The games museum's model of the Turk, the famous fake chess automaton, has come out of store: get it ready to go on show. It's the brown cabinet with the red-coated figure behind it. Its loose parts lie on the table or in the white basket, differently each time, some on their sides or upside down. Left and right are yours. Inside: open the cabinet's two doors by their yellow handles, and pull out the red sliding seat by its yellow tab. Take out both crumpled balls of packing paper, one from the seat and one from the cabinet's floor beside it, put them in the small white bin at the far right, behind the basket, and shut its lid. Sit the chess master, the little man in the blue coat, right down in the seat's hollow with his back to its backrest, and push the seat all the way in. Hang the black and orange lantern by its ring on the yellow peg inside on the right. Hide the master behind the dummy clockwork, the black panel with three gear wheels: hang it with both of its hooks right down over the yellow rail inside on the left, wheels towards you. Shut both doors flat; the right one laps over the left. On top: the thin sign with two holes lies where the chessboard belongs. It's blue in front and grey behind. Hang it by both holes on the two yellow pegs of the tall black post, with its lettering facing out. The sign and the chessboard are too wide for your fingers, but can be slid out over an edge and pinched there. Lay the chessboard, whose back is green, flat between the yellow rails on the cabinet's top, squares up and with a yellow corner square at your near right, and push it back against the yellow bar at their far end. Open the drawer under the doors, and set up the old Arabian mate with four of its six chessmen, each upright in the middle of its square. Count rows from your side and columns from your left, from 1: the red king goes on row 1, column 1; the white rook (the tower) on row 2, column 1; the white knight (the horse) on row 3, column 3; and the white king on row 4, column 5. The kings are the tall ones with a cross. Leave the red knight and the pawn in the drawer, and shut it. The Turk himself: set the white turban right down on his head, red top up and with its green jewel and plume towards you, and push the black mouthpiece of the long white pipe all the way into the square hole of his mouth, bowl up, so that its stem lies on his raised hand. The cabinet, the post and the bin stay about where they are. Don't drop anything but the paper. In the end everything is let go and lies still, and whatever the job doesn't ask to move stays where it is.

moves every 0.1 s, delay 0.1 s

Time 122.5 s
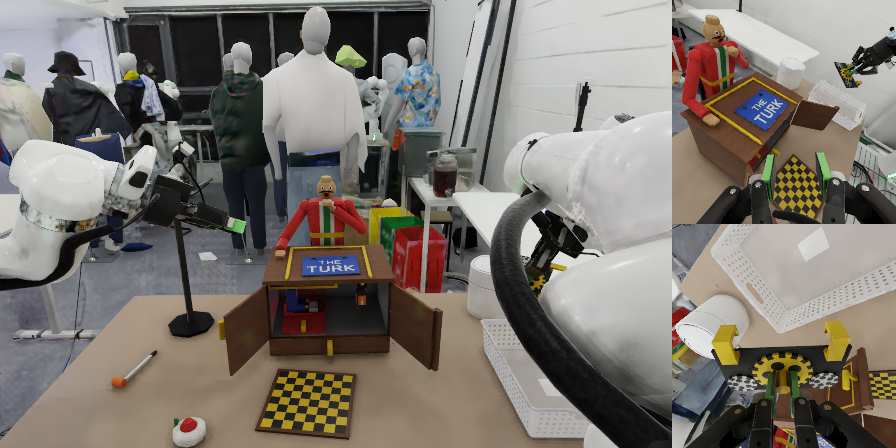C520 R592595442486588546448533421017e558534300 L455570441583544534550467420042e348534315

R449489492509477491490
R447494491509479491490
R446500492508480489490
R447501493508481487490
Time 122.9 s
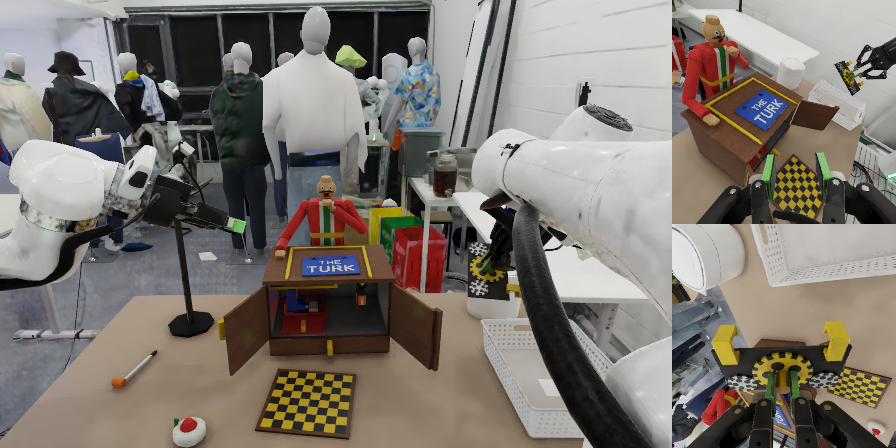C520 R567589437481584551488550414017e562539287 L455570441583544534550467420042e348534315

R448502495508481483490
R447504495508481480490e505506488
R447505498508481477490e501505493
R447505499509481475490
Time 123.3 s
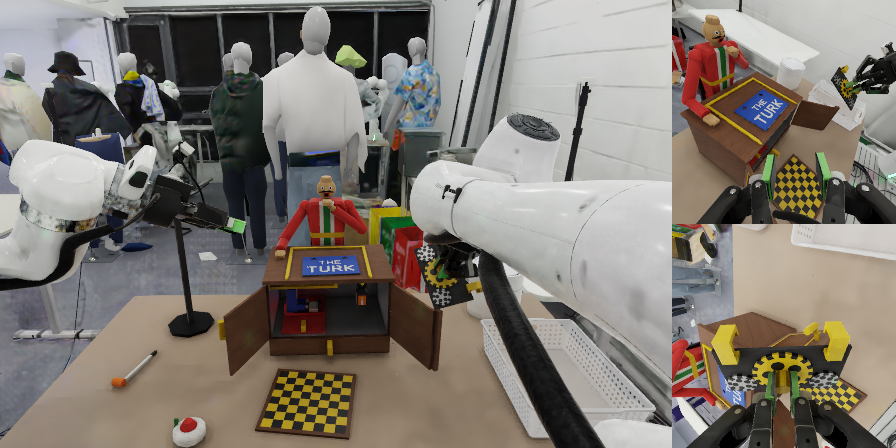C520 R547590435487582555524557421016e562543281 L455570441583544534550467420042e348534315

R451508502510482473490
R454509503510484472490
R455513505511484472490
R454516507511484473490
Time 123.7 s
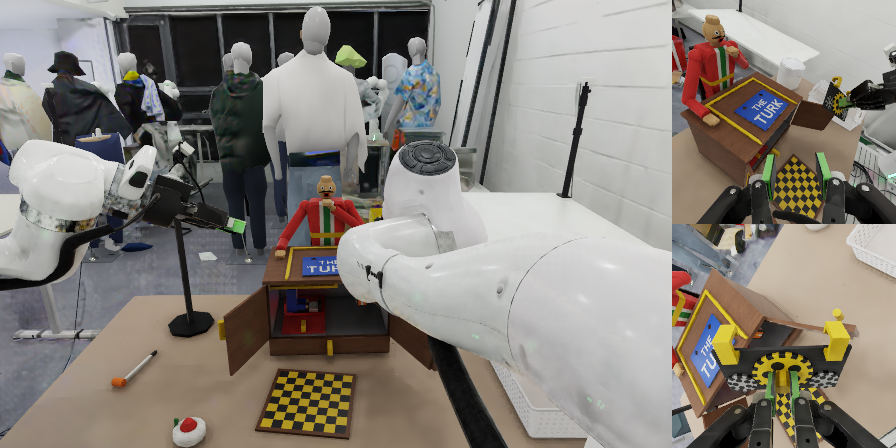C520 R526593434503576565565548441016e557548279 L455570441583544534550467420042e348534315

R454523509512484475490
R454526511513485477490
R456531514514485481490
R459535516513486483490
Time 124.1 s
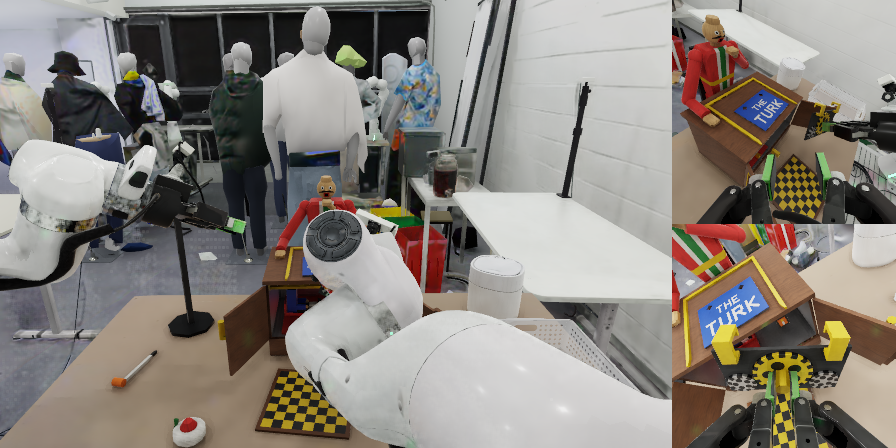C520 R504604438510557581592525471016e545560280 L455570441583544534550467420042e348534315

R461538518513486485490
R462538519513487487490
R463539519513487488490
R464539518512487488490
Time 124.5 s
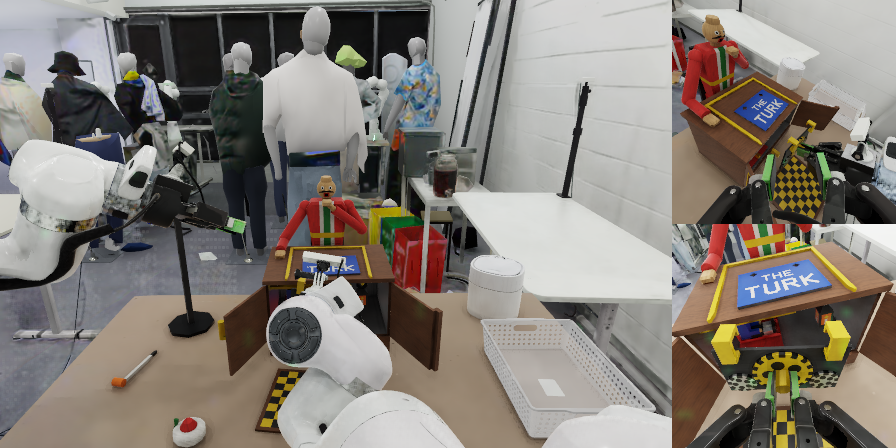C520 R490618443504542591599509491016e534572284 L455570441583544534550467420042e348534315

R476524520508492493490
R489509522503497498490
R496498518
R494501512500498499490
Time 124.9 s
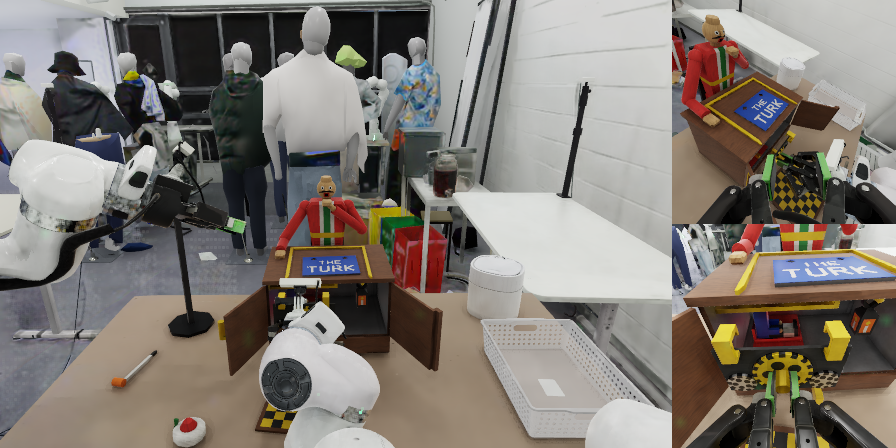C520 R482626451499532595600500501016e525585290 L455570441583544534550467420042e348534315

R497504505
R499504502
hold
hold
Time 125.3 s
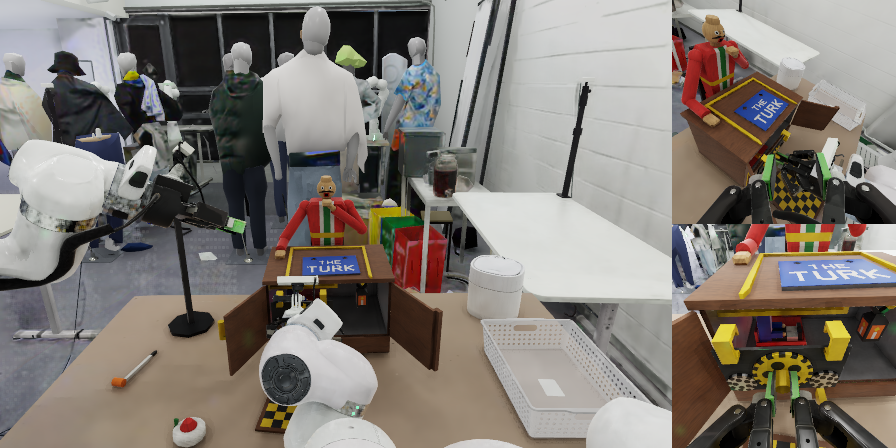C520 R481626453498531595600499502016e524585294 L455570441583544534550467420042e348534315

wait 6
R500499509
R499497519
R499497523
R498498520
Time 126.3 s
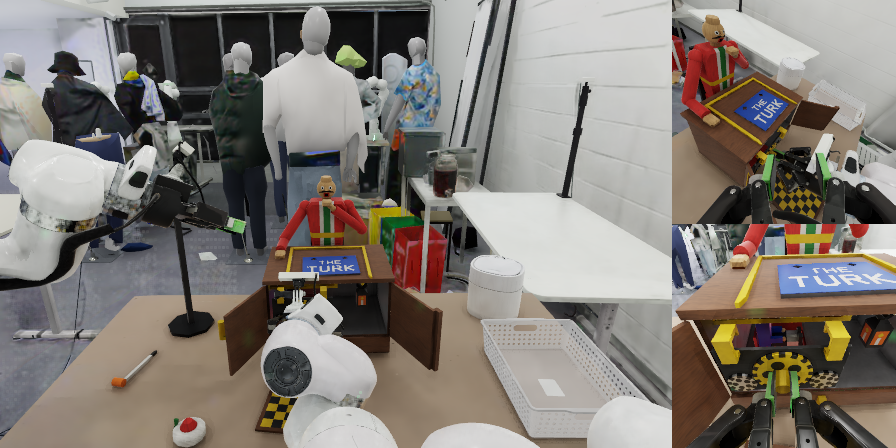C520 R481625460498532595600500502016e522584298 L455570441583544534550467420042e348534315

R498501511499500500490
R499501508
R500500508
R500500509
